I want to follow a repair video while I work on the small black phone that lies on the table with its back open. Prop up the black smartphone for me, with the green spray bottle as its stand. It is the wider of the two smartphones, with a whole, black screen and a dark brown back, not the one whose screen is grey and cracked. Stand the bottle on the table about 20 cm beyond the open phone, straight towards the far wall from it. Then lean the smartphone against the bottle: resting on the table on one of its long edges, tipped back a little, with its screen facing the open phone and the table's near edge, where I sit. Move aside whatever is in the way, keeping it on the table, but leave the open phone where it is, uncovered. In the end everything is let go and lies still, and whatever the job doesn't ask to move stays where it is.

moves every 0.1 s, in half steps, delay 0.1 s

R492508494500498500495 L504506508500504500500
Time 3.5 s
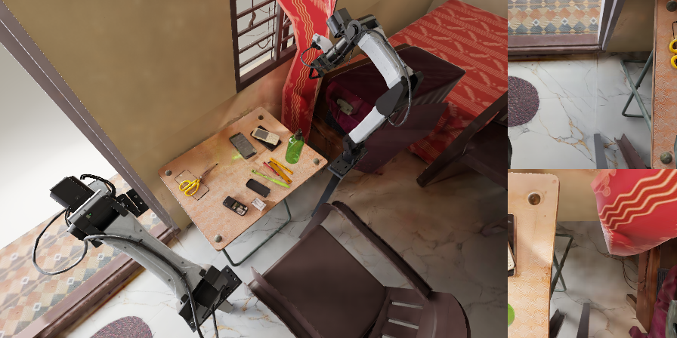C558 R566664466467589531572502570098 L410662311469588535572498569098

R484518488500496500495 L506510514498508500500
R472530482502494502495 L514524532496518500494
R464530478504494504500 L518532548494528502494
R460526480508494506500 L522542562492538504494
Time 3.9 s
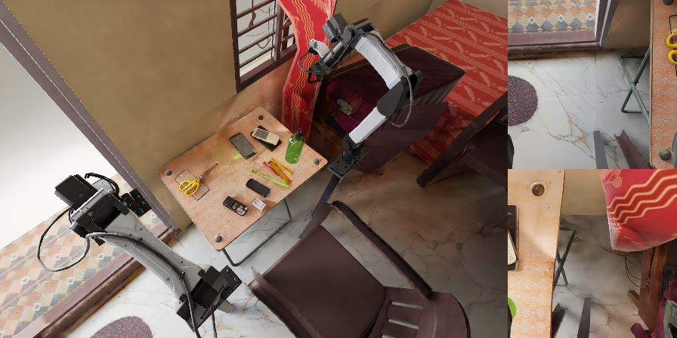C558 R564669463468591528569502572092 L412664313472590535576498565094

R458524484508496508500 L520544570492540506500
R466516494508498508500 L510534558494532506500
R462520492508498508495 L508536560496534506500
R456524488508498508495 L512538564496536506500
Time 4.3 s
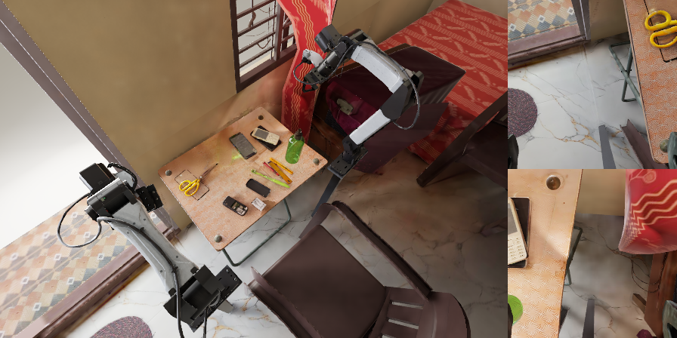C558 R558675458466590527566502575090 L417672323480591535588501548090

R460522486508496506500 L512534556496532506500
R458522486508498508500 L516538562494536504494
R454524488508498508500 L516540564494538506494
R460522488508498508500 L514536556496532504500
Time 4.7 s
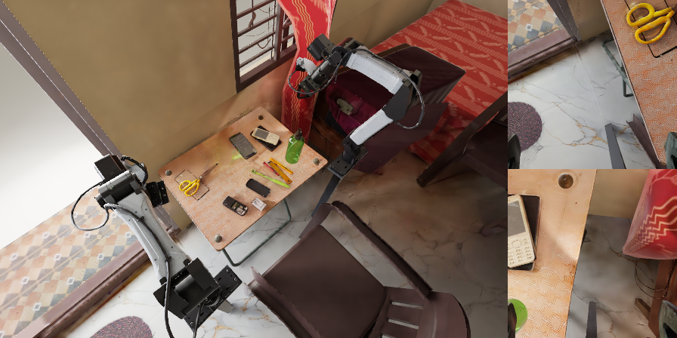C558 R553682454465590525562502579087 L420678332486593535595503531085

R456524488508496508495 L518542560494536504500
R454526488508498510495 L518542564496538504500
R458520488508498510500 L516536558496534504500
R456522486508498510500 L522540562496536504493
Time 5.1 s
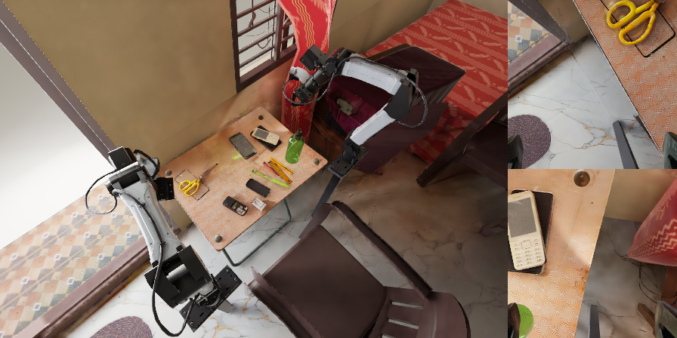C558 R547689449464590524558502581083 L424685341491594533599504513085

R452524486508496510500 L524542564494540502493
R458522488506496508500 L520536556496534502500
R454526488506496508494 L522538562496538502500
R450532488506498508494 L522534568498540502500
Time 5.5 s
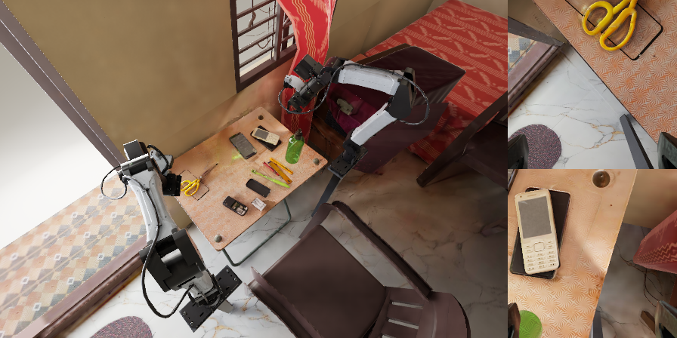C558 R542693446462589524555501583081 L427692347496596529600504498078

R454532488504498506500 L520522564500536502500
R452534486504496506500 L524528568500538502494
R448534486506496508500 L526530570500540500494
R454530486506496508500 L524524562500536500500
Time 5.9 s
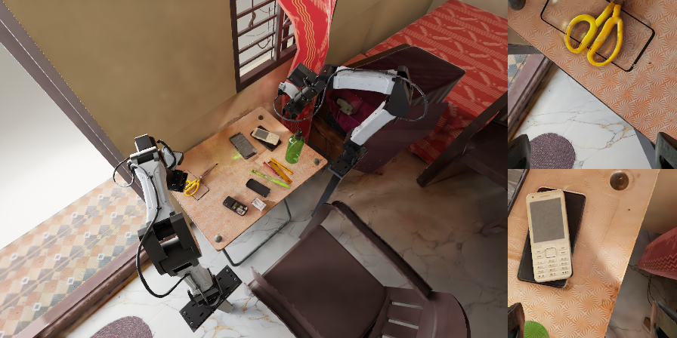C558 R537699442460589523552501586077 L430698356500597525598505481074

R454532486504496508500 L528530566498538500500
R452530488504498508500 L530534566496542498500
R456524490504498508500 L528528558498536498500
R460526488504498506500 L530534556496538498494
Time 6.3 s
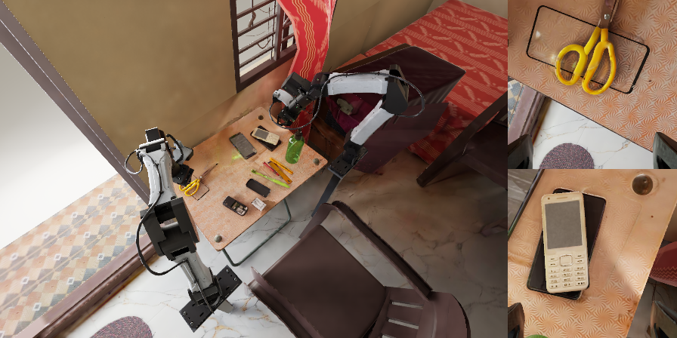C558 R531704439458588522548501588077 L433704366504597522593505463073

R464522492504498506500 L530534548494536498494
R464522490504498506500 L528530552494536498500
R472516496504500506500 L524522534494526496500
R478512498504500506500 L524520522494524496500
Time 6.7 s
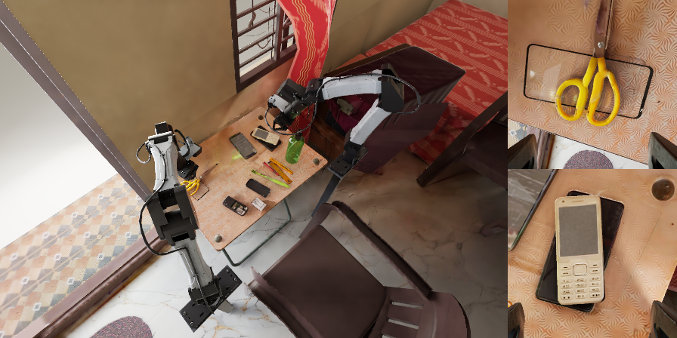C558 R526709436457588521545501589077 L436710375506598519584505447067

R480508500504502504500 L522516518494520494500
R480508498 L520516522494520494500
R482510498 L522518520494518494500
R484506498502500504500 L522520512494516494500
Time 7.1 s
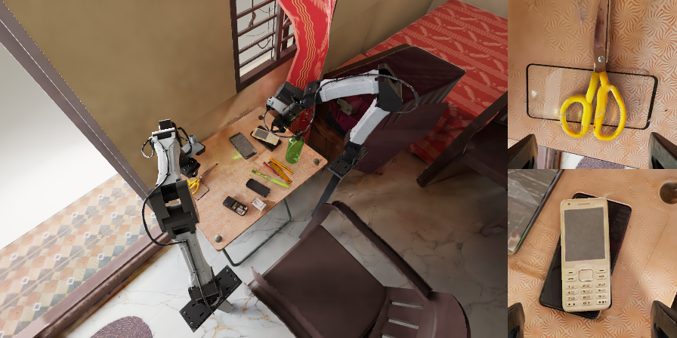C558 R525711435457588521545501589077 L437712379507598517580505440067

R486504500 L520514506494514494500
R486506500 L518512508494512494500
R484510496 L518512512496512494500
R484514494 L520514512494512494500
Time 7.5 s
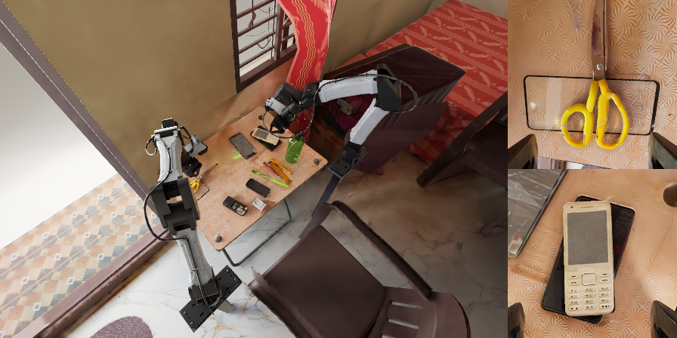C558 R524711435456587521545501589077 L438713381508598516577504436067

R486512496 L520514506494510494500
R490508500 L518510504494508494500
R492504502 L514508498496506494500
R492504502 L512504498496504494500
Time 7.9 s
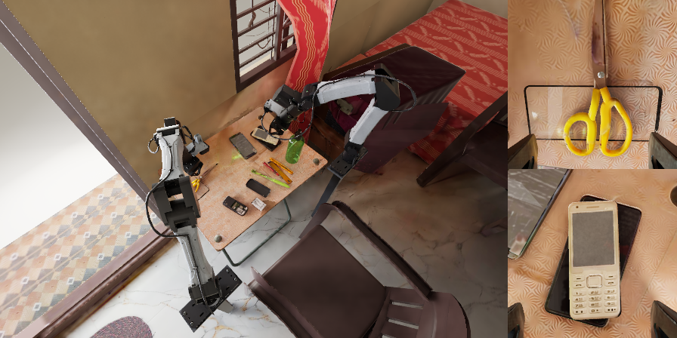C558 R523712434456587521544501590077 L439714382508599515575504434067

R494504502 L512506498496504494500
R494504502 L512506498496504494500
R494504502 L512506498496504494500
R494504502 L512506500496504494500
R494504502 L512506500496504494500
R494504502 L512506500498502494500
R498502500 L512506498496502494500
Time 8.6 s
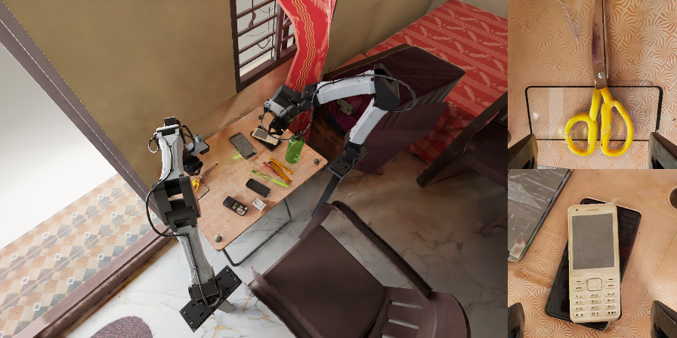C558 R522712434455587522545501589077 L439714382508599515575504434067

R498500500 L512508498496502494500
L512508496496502494500
L512508496496502494500
L512508496496502494500
L512508494496502494500
L512508494496502494500
L512508494496502494500
L512508496496502494500
L512508494496502494500
L512508494496502494500
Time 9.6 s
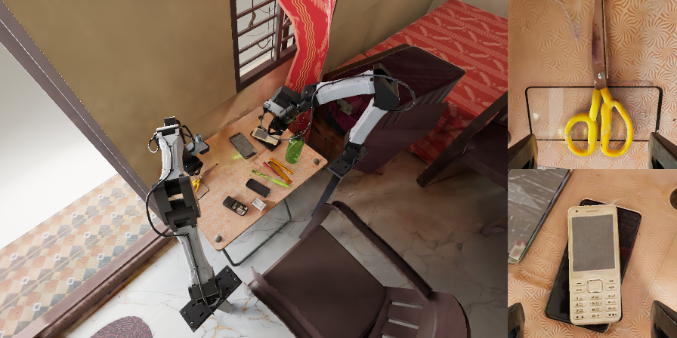C558 R522712434455587522545501589077 L439714382509599515575504433067

L512508494496502494500
L512508494496502494500
L510508494496502494500
L510508494496502494500
L510508494494502496500
R496508502 L510516496494502496500
R492516506500498500500 L512526496496502496500
R482534512 L514548500496502496500
R476550518 L514570502496502496500
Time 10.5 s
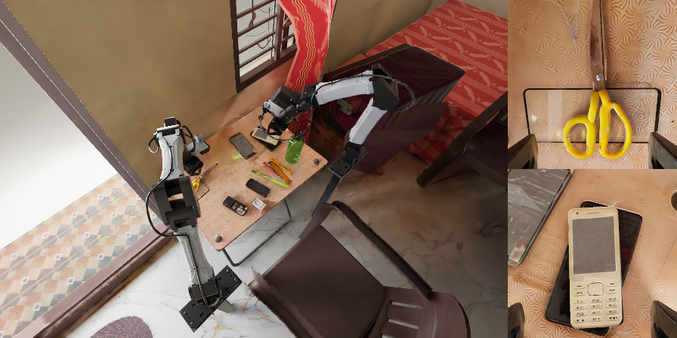C558 R521713434455587522545501589077 L440715382509599514574503433067

R470562520 L514578508
R468560520 L512580514
R472546518502496506500 L510568514
R476534514502494506500 L508558514
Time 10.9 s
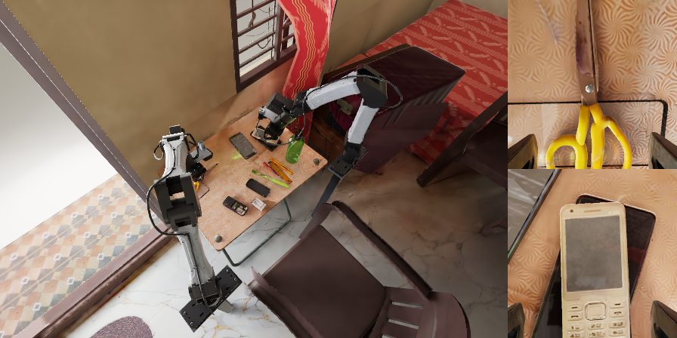C558 R517725437458588522545499589077 L441727381510599512574500432067

R480528510500494508500 L506546512
R482526510500496506500 L506542510
R488526508 L506538508
R492516506 L508532504
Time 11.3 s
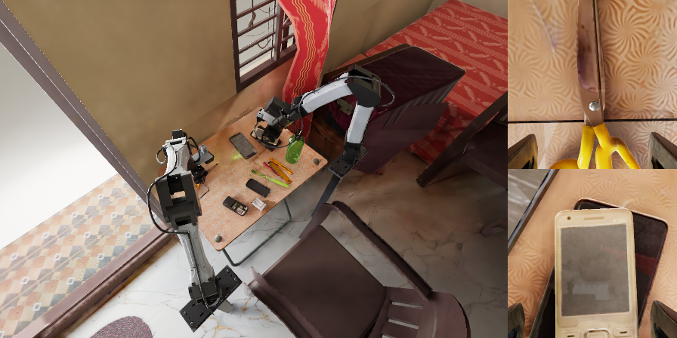C558 R515730438456587522544500590077 L441732383510599514574502432067

R494512504 L508528502
R496514504 L508528500
R498520504 L508530498
R502522502 L508532496496500496500
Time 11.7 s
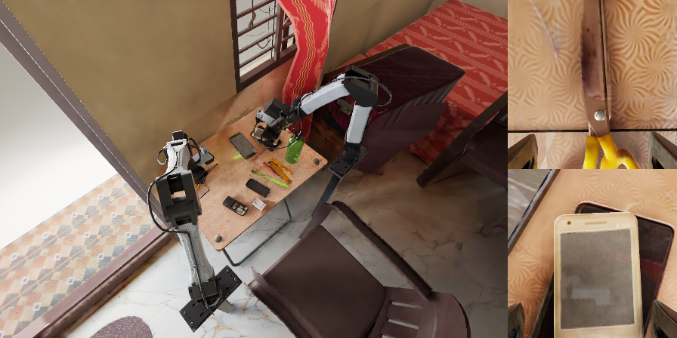C558 R514731438454586523544500590077 L441734383509598515574503432067

R502518502 L508532496496500496500
R500514504 L508528498
R498510504 L508524498
R500508502 L508520496
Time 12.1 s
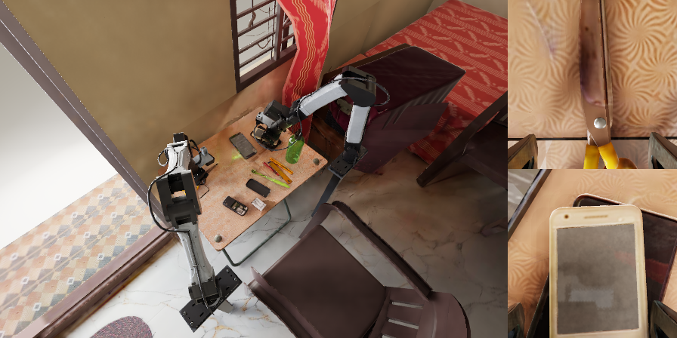C558 R514733438455586523544500590077 L441736383509598515574503432067

R502506502 L508518496496500496500
R502506502 L510518494496500496500
R504506502 L510516494496500496500
R504506502 L508516494496500496500
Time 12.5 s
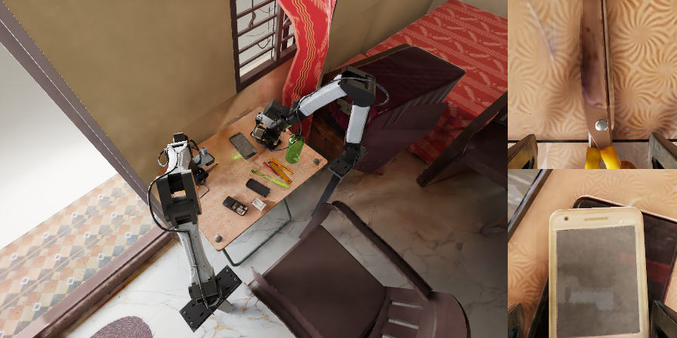C558 R514733438454586523544500590077 L441736383509598515574503432067

R504506502 L508514496496500496500
R504506502 L508514496496500496500
R502504502 L508514496496500496500
R502504502 L508514496496500496500
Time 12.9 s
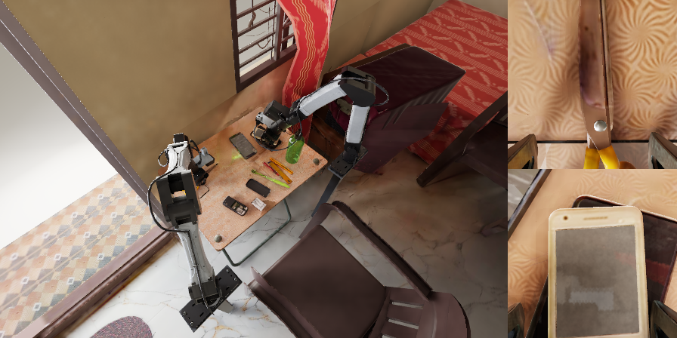C558 R514734438454586522544500590077 L441737383509598515574503432067

R502504500 L508514496496500496500
L508512496
L508512496
L506510496
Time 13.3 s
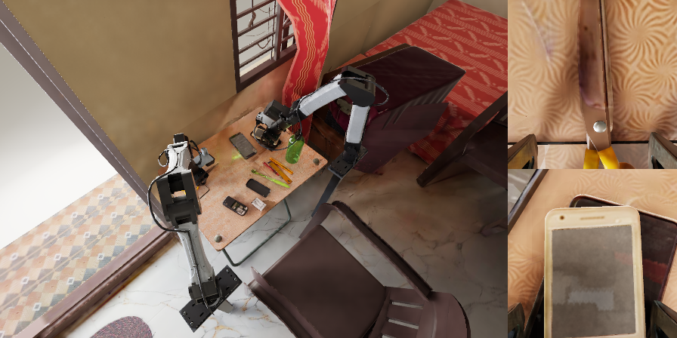C558 R514734438454586522544500590077 L441737383510598515574502432067

L506512496
L506510496
L506510496
L506510496
L504510496
L506510496
L504510496
L504510496
L504510496
L504510496
L504510496
R500498500500500500460 L504506496496500498460
R500498500500500500460 L504504496496500498460
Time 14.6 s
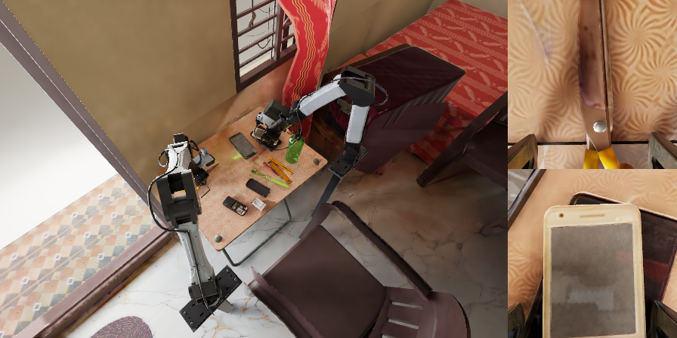C558 R515734439455586522543500590059 L442737383512598514574500432049

R500498498500500500460 L498504500498500502460
R498498498500500500460 L494504498498498502472
R500488498500500500460 L494494498498498502482
R500478496500500500460 L494486498498498502484
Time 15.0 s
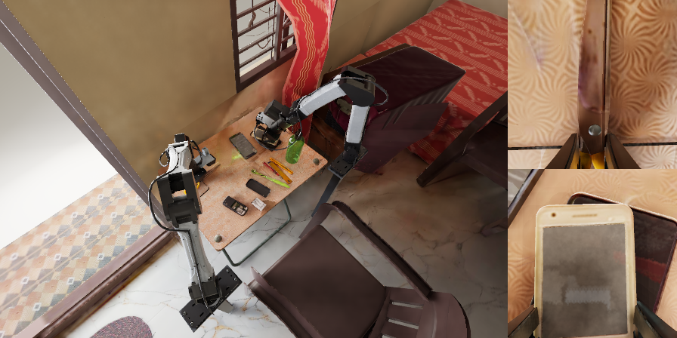C558 R515734439455586522544500590054 L443737383513598514573500432017

R500454496 L494464498498500502484
R500430496 L492442500500500504484
R498406496 L492420500
R490388500 L492406502
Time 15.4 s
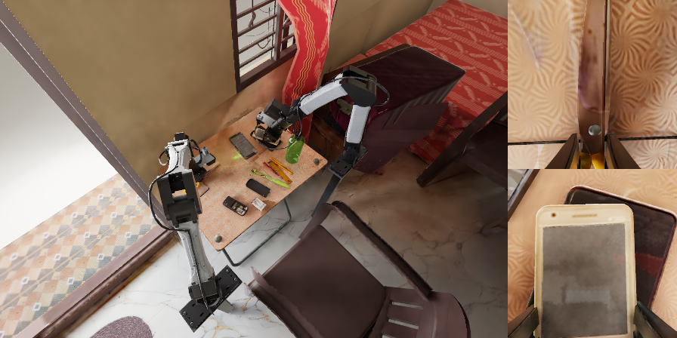C558 R516731438457588521543500590054 L443734383513598511574498432017

R488398500502500506490 L492412500504500504490
R494418498 L492420498504500504490
R500446496 L494436496504500504490
R502460496 L492446498506500504490
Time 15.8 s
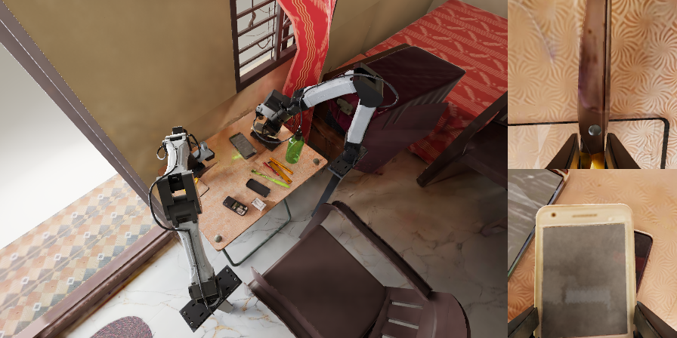C558 R515722439456587521543500590054 L443728383513599510574497432017

R496462498 L492452500508500506490
R488458500502500510490 L492452504510500506490
R486456502502500510490 L490452504510500506490
R484456500502500512490 L490454504510500506490
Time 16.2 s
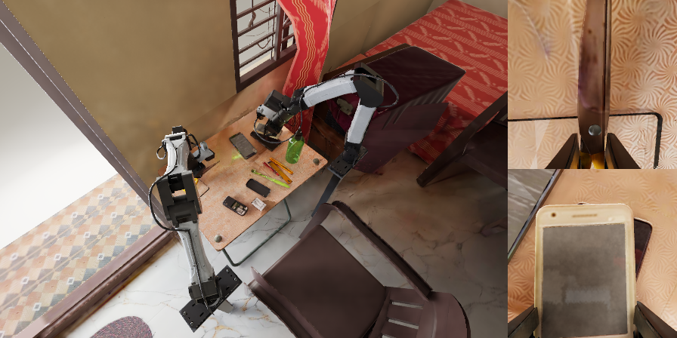C558 R517722438459589520543500590054 L443728382514599509573496432017

R484454502502500512490 L490452506510500506490
R484454502504500512490 L490452506510500506490
R484454502504500512490 L490452506510500506490
R484454502504500512490 L490452506510500506490
R484454502504500512490 L490452506510500506490
R484454502504500512490 L490454506510500506490
R484454502504500512490 L490454508512500506490
R484458504502500510490 L490454508512500506490
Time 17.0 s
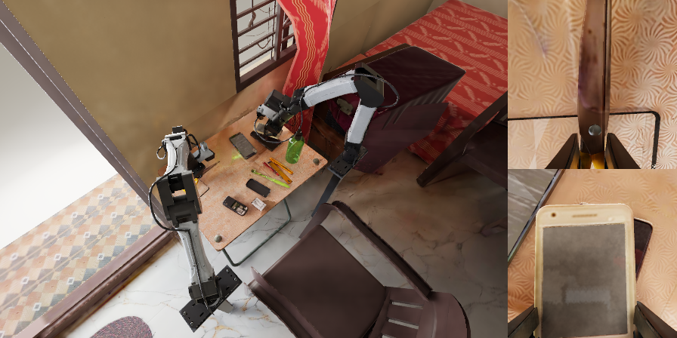C558 R516720438457588521543500590054 L443728382514599508573495432017

R488472504502500508490 L490454508512500506490
R496490500 L490454508512500506490
R502504496 L490454508512500506490
R502504498 L490454508512500506490
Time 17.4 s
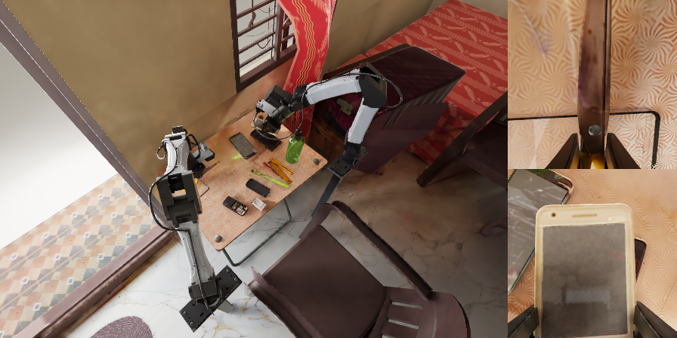C558 R514716439454586522543501590054 L443727382514599509574496432017

R504504498 L490460508510500506490
R504504498 L494474506506500504490
R502504498 L496494502
R502504498 L496504500
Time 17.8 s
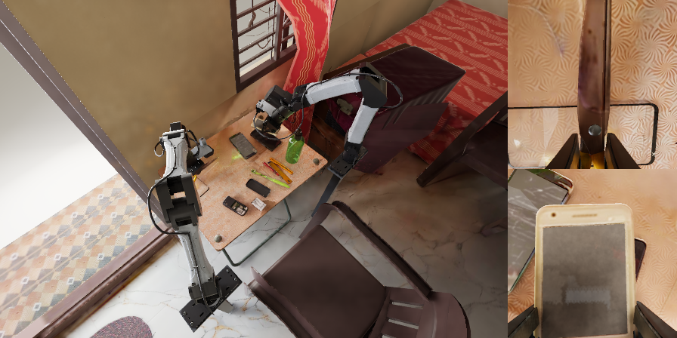C558 R514716439454586522543501590054 L443722383512598514574501432017

R502504498 L498504500
R502504498 L498504500
R502504498 L498504500
R490506494 L498506496498494500490
R478508490 L500506492498490500490
R460510486500496498490 L504506484498480500490
R444514480 L508508472498470498490
R436520478500496496490 L510506466500458500490
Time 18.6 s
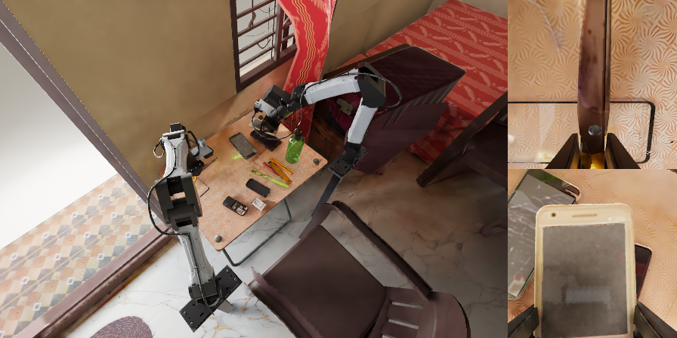C558 R511715437453586521542501591054 L443722381511599513577500436017

R436524478500498496490 L510506468502450500490
R432524478500498496490 L512506470504446500490
R428524478500498496490 L510508474504442500490
R424526476500498496490 L508510472504440500490
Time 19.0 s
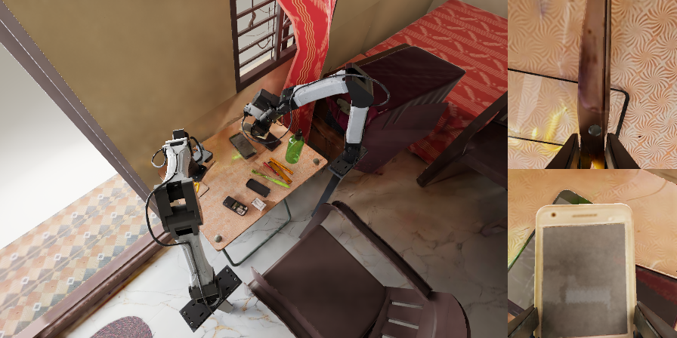C558 R498716433451585518537502593054 L445722373508599514590499457017

R422528474500498496490 L508510472504440500490
R424530474500498496490 L508510470504438500490
R424530474502498494490 L508510470504438500490
R426530474502498494490 L508510470504438500490
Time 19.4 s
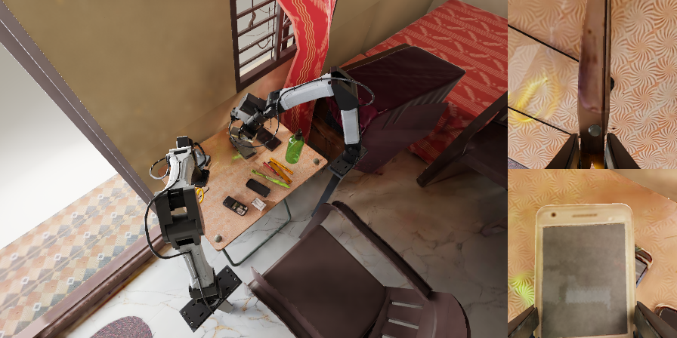C558 R486717428450585516534502594054 L447722367504599516598499480017

R426532474502498494490 L508512470502438502490
R432536476502498492490 L508512468502438502490
R434540476502498492490 L508514466502438500490
R440544478502498492490 L506514464502438500490
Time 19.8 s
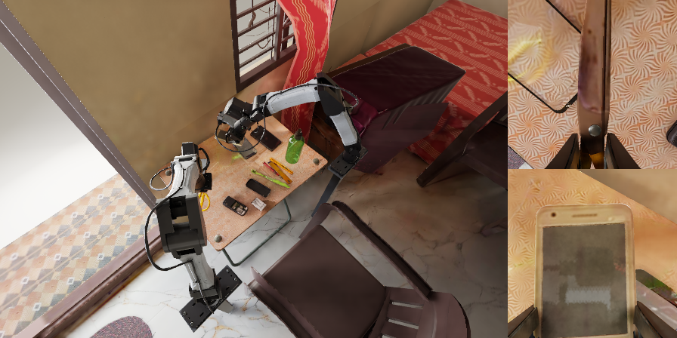C558 R472718424448584515531502595054 L450723362500599516600499508017

R446548478500498490490 L504512464502438502490
R458554482500498490490 L504512464502438502490
R466560486500500490490 L506514462500438502490
R476566488502500490490 L506514460500436502490
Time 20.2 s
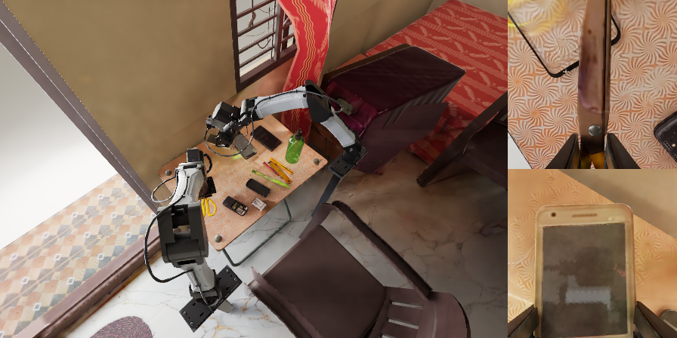C558 R462721420448584513528502596054 L452723354495599516592499538017

R478568488502500492490 L504516460500436502490
R486568490502500492490 L504520460500440502490
R494566494502502494490 L502524460500442502490
R496562498 L500538468498452502490
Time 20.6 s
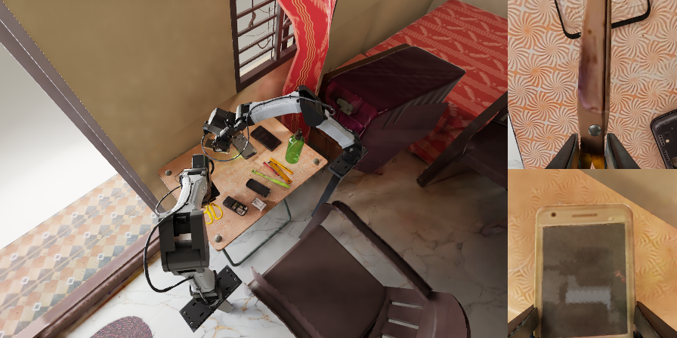C558 R459728419450586513527501596054 L454724348491599514579498562017

R494558500 L498550476498460504490
R496556500 L496542486500472504490
R500560500 L494544492500482504490
R504562500502502494490 L494544498500490504490
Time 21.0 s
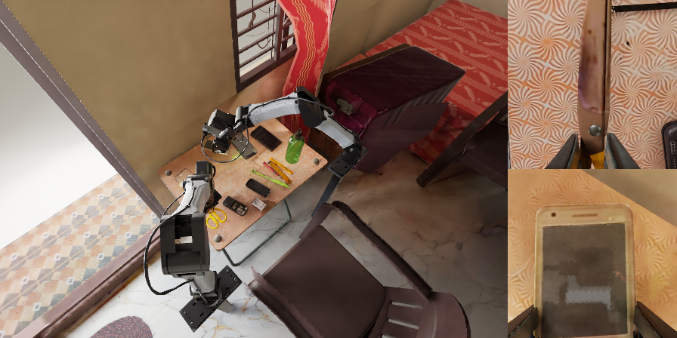C558 R458728419449585513527502596054 L455728345489599513568498573017

R504560500502502494490 L492548498498494504490
R504560500502502494490 L494548496496496504490
R504556500502502494490 L494542494494496504490
R506556500502502494490 L494542492492496504490
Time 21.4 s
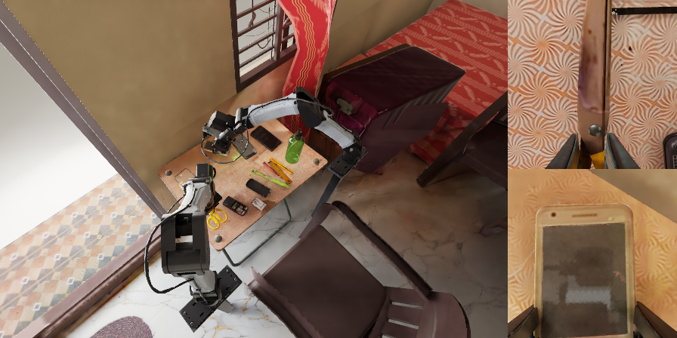C558 R458730419449585513527502596054 L455731346489598515567496574017

R506556500502502494490 L494542492492498506490
R506556500502502494490 L494548490492498506490
R504554500502502494490 L494546488492498504490
R504554500502502494490 L494542488492498504490
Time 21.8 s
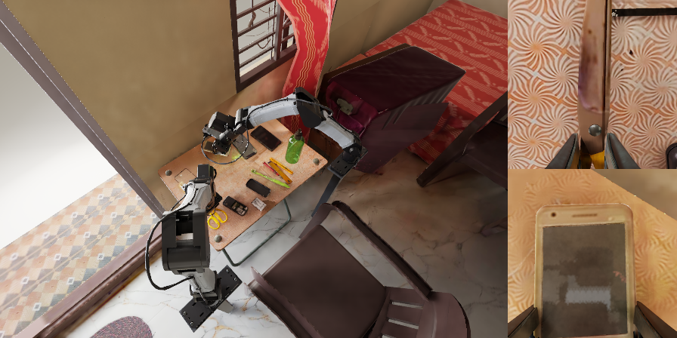C558 R458731419449585513527502596054 L455733346489598515567496574017

R506556500502502494490 L494538490492498504490
R506554500502502494490 L494536488492498504490
R506552500502502494490 L494534486492498504490
R506550500502502494490 L494532484492498504490
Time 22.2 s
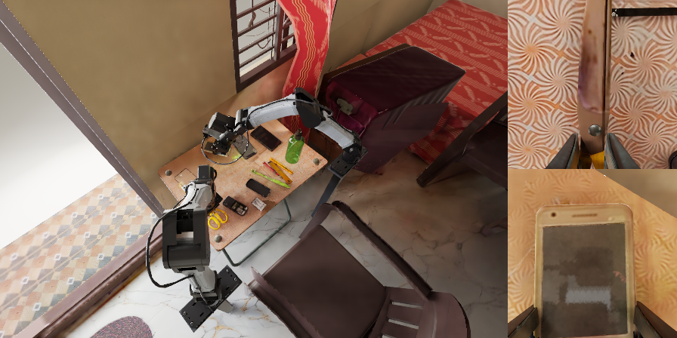C558 R458731419449585513527502596054 L455735347489598515567496574017

R506550500502502494490 L494530486490498504490
R506550500502502494490 L494528486490498504490
R506550500502502492490 L494528486490498504490
R506550500502502492490 L494528486492498504490
R506550500502502492490 L494528486492498504490
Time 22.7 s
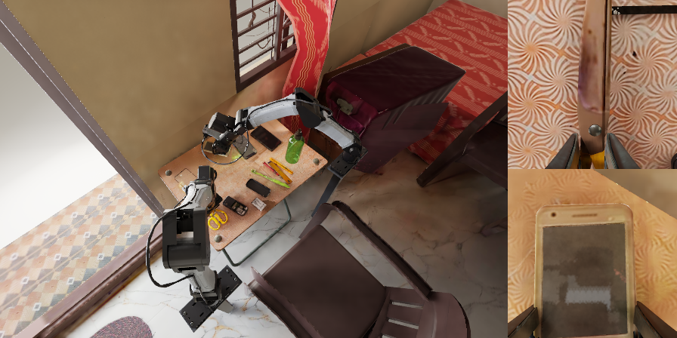C558 R458732419448585513527502596054 L455735347489598515567496574017

R506546500502502494490 L494528486490498504490
R506544500502502494490 L494528486490498504490
R504538498 L494528486490498504490
R504532498 L494528486490498504490
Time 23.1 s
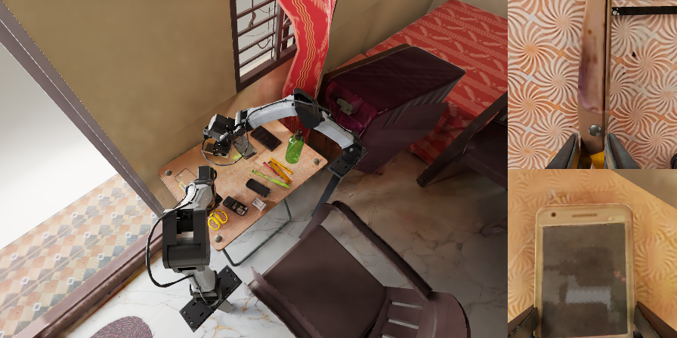C558 R458734419450586513527501596054 L455735347489598516567496574017

R504528498 L494528486490498504490
R504528500 L494528486490498504490
R504528500 L494522488492498504490
R504528500 L496514492
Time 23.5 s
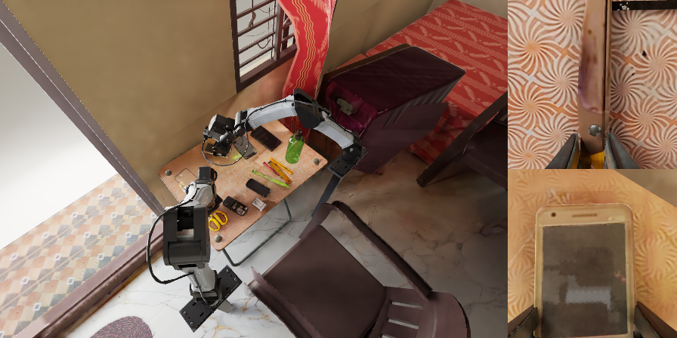C558 R458734419450586513527501596054 L454737346487598513567499574017

R504528500 L500510490
R504528500 L500510488
R504528498 L502510488
R504524498 L502508488
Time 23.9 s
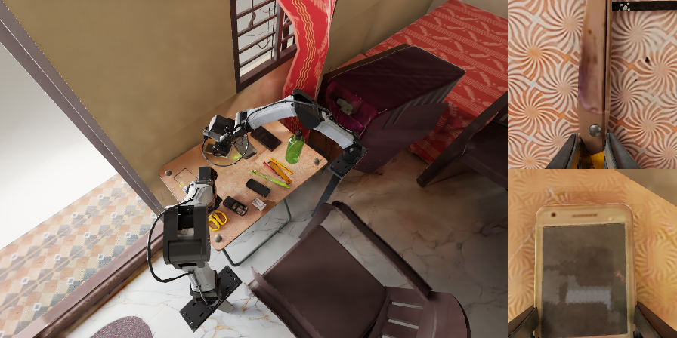C558 R458735419450586514528501596054 L454737346487598513566499575017

R502512498 L502508488
R500504500 L502508488
R500506500 L502508488
R502506500 L502508488
R500504500 L502508488
R502506500 L502506488
R502508500 L502502488
R502508500498500498518 L502502490496500498522
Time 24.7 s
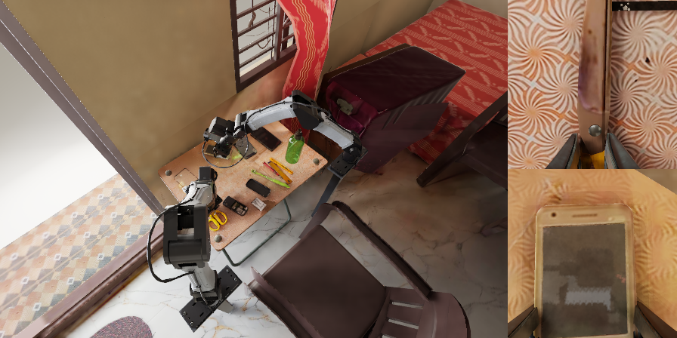C558 R459737419451586514528500596054 L454737346486598513566499575017

R504508500498500498518 L502502492498500498522
R504508500498500498517 L502502492498500498519
R504508500
R506510500 L500500496
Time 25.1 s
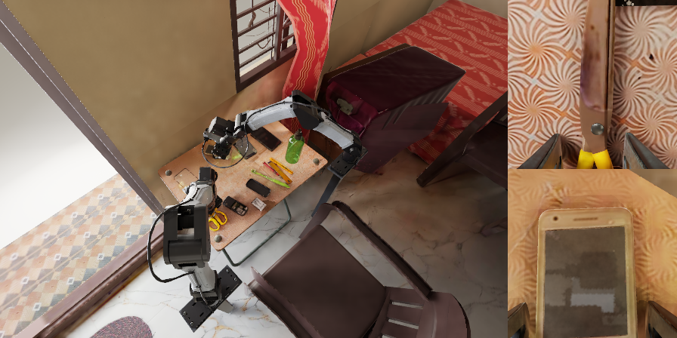C558 R458737419450585514528500596071 L454738346486598513566500575038

R508510500 L500500496
R508502500 L502490496
R508494500 L502482496
R508480498 L496468504
R508466500 L490452514502500502500
R510452500 L478442544508500506500
R506438500 L464438572514502508500
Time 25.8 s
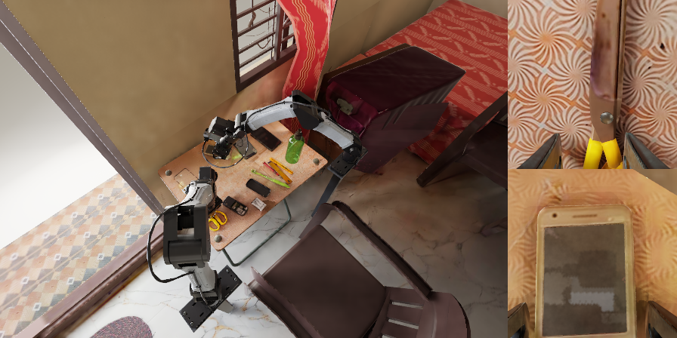C558 R459736419451586514528500596071 L454736344487599509566502575038

R506442500 L464450568514502508500
R512438502498502498500 L458470570512502512500
R516432504 L456486570510504514500
R518424506498504500500 L448486584512504514500
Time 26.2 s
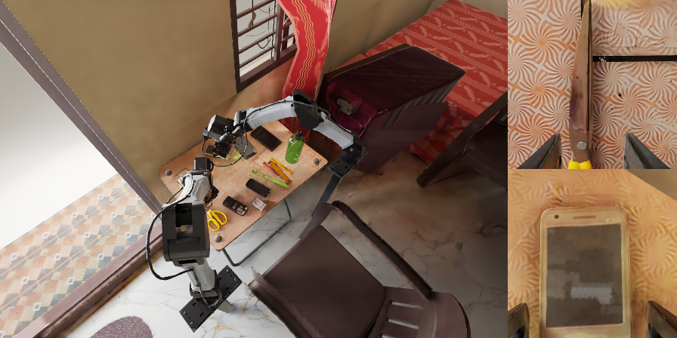C558 R460735419454587514528500596071 L450731354483598514566501575038

R520414508498506502506 L439482600518504516500
R522406512496508502506 L437480606522504518500
R522412512498508502500 L445480596520504516500
R536420516496510500500 L452490584518504514500
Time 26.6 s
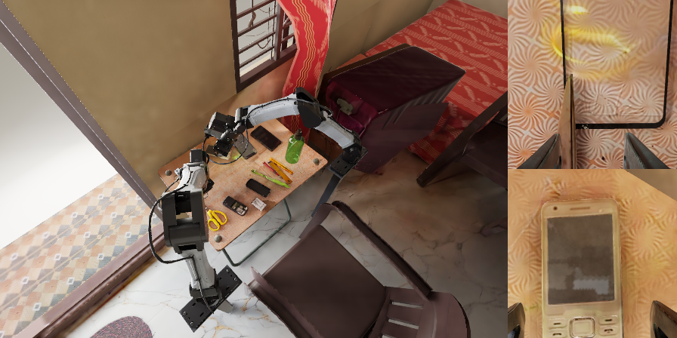C558 R462729419455588514530500595077 L443732366478596518567502575038

R548428518496512496500 L456498578518502514500
R564436524494514494506 L464508562516502512500
R576446532494518490506 L472512550514502510500
R586458537492520488507 L478508540514502508500
